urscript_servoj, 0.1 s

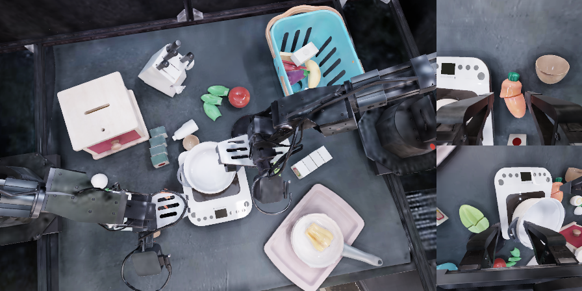R joints -2 8 23 14 43 -101, -23 -48 78, -16 27 -95, 1 96 27, 47. L joints -16 4 36 1 38 73, -90 123 54, -5 -21 -98, -2 98 -21, 44. Camera -124 20 702, 24 -5 -97, -17 -99 1
servoj([-0.0393, 0.1407, 0.4016, 0.2498, 0.7482, -1.7700]) # right
rq_move(54) # right
servoj([-0.2728, 0.0658, 0.6210, 0.0101, 0.6647, 1.2727]) # left
rq_move(68) # left

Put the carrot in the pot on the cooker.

rq_move(51) # right
servoj([-0.2770, 0.0826, 0.6284, 0.0115, 0.6429, 1.2692]) # left
rq_move(76) # left
